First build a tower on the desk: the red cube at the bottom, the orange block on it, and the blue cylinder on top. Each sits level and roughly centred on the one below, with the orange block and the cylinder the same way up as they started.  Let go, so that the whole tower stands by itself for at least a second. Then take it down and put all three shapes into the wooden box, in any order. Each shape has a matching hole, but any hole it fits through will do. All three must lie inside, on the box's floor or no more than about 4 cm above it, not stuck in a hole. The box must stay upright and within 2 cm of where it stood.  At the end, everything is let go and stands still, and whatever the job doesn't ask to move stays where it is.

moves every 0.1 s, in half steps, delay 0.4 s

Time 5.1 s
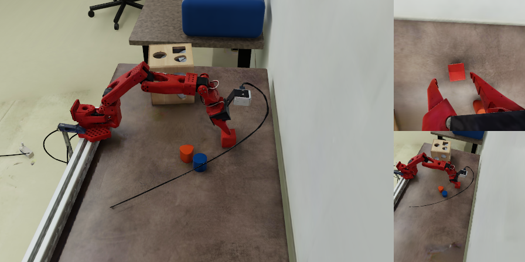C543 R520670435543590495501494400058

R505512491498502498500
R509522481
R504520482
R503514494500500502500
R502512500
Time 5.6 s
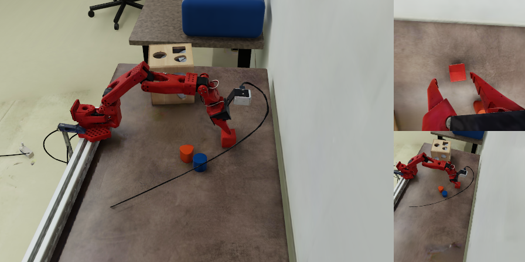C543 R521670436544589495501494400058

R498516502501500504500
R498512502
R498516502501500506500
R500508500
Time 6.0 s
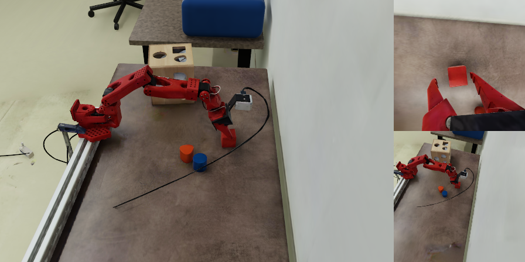C543 R522675436543590495503494400058

R500508502500500502490
R499506504500498500490
R500504502500500500469
R500500502500500500474
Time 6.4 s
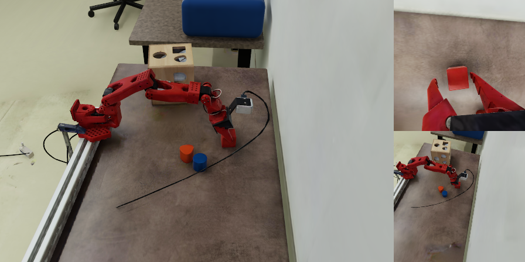C543 R522677436542591495503494400058

R498502500500500500483
R498500500500500500489
R498500500500500500489
R500500500500500500489
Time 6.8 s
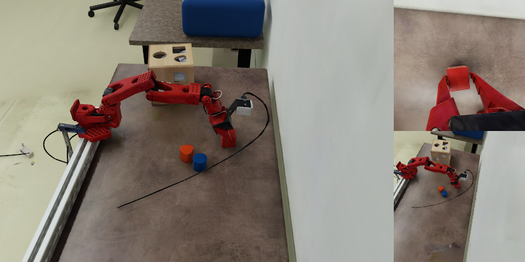C543 R522678436541591496503494400035

hold
hold
hold
hold
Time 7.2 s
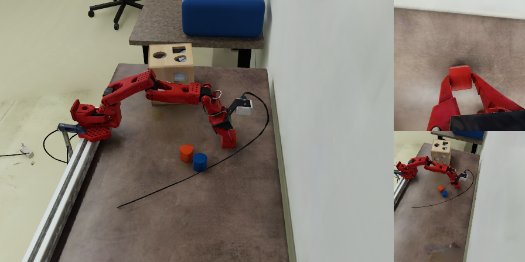C543 R522678436542591496503494400035

R495488505502502498490
R493476509505504497490
R478480527508508501490
R468484540512510500490
R464482544512510500490
R464482540512512500490
R462482539512512500490
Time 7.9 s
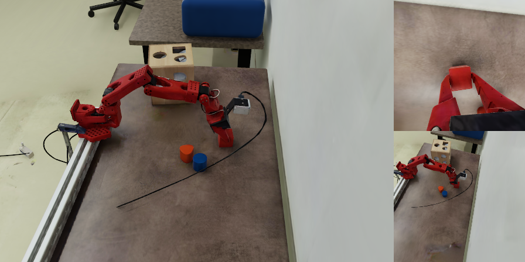C543 R518678438539592497502496400035

R460482539512512502490
R461480535512512502490
R459480533512512500490
R458482531512514500490
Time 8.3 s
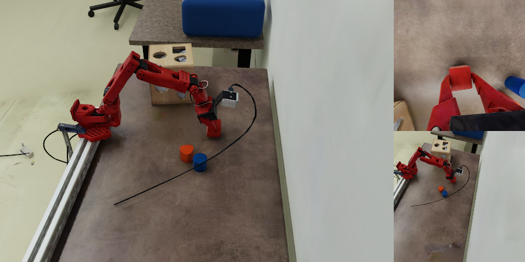C543 R509676448536593501496503400035

R462484527510512501490
R477486517506508499490
R482488512506508499490
R480492511506508501490
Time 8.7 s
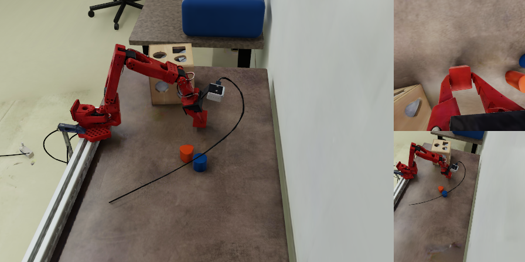C543 R498674456532595506486510401035

R483494510506508501490
R487494508504506499490
R491492509505506497490
R497492506505504497490
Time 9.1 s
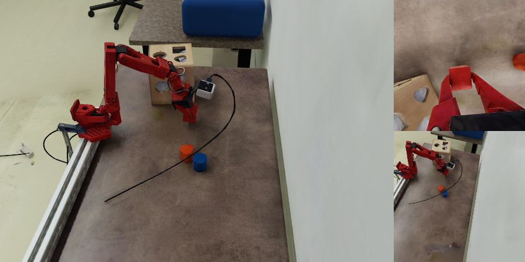C543 R493673458529595507483513402035

R501498504
R501504504502502498490
R499508506500500500490
R501508506
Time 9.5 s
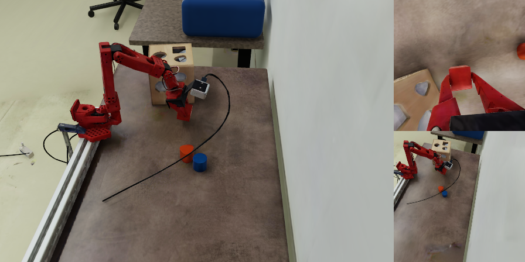C543 R490673459528596508480514403035

R504502503
hold
hold
R504498501
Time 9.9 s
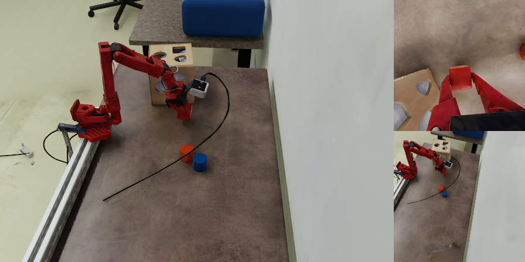C543 R490674460530595509482515403035

R502504500
R502510500
R502514498502504500490
R502512498
R500508498
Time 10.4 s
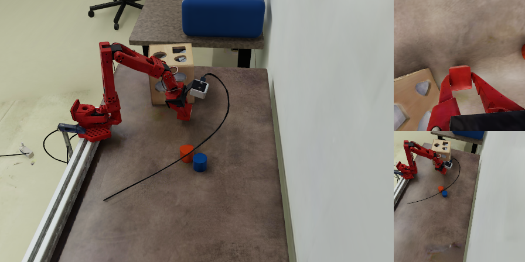C543 R491674460531595509482515403035

R500504500500500500515
R502500500500502500515
R502500498500502498512
hold
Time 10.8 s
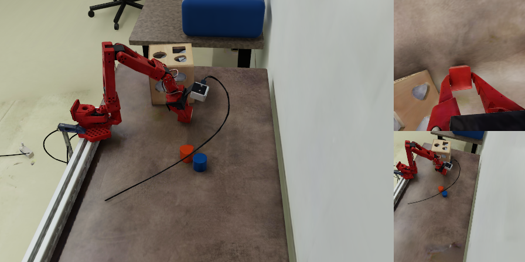C543 R491676460531595509481515403036

hold
hold
hold
hold
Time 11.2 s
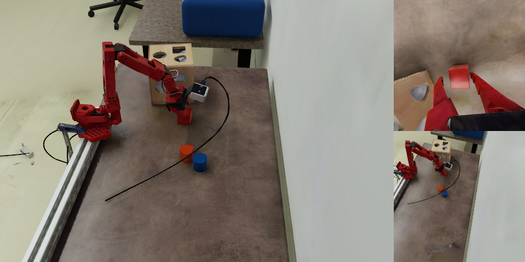C543 R491676461531595509481516403048

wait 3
R501492492500504500508
R498486482500508502508
R502464488500504498506
R509444495501500496500
R515462476494496501500
R519486450489496509500
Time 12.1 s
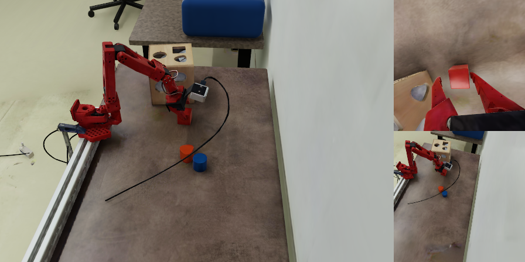C543 R490675460531595509479516403055

R515500437486496512500
R510502441488492515500
R508500441490492515500
R506500440492494515500
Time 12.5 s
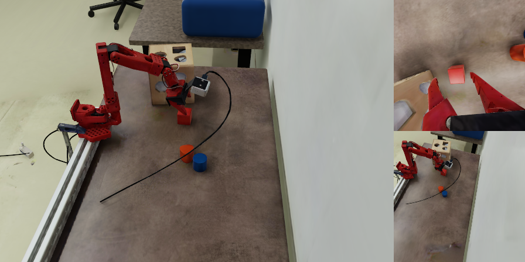C543 R493669454530595505478512403056

R502498440494494515500
R498496439494492515500
R496498439496492514500
R493500447498492514500
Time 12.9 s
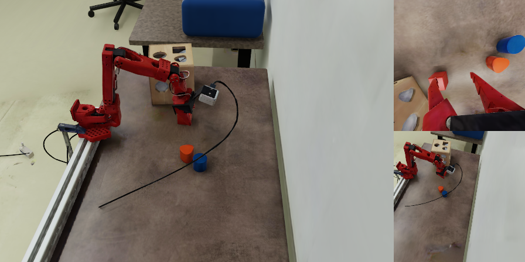C543 R495669442520598499482503402056

R495498465499494510500
R494500473501496508500
R492502471501496508500
R492502473501496508500
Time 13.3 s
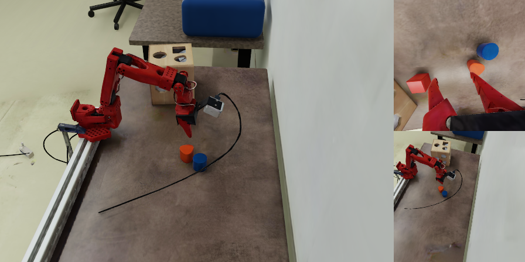C543 R494669429511599497487498401056

R494502481501494506500
R494502483501496504500
R495502489
R497506495
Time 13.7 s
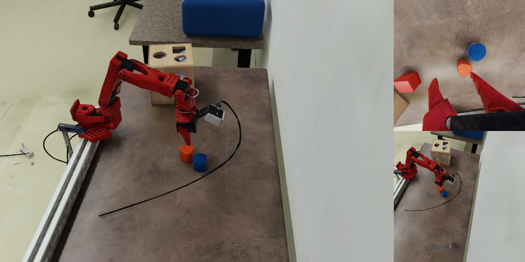C543 R493669424506600497488498401056

R497510495
R495512493500500502500
R495512493
R496508497
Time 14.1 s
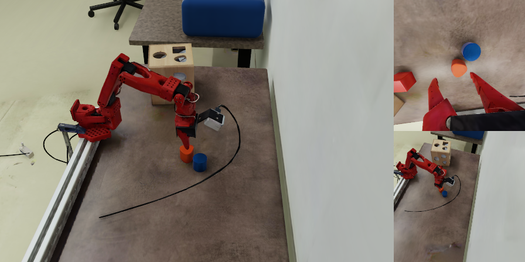C543 R492670422504600497489498401056

R498504498
R498502498
hold
hold
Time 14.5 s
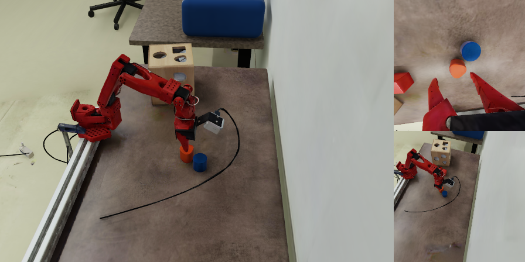C543 R492672421503600498488498401056

hold
hold
hold
hold
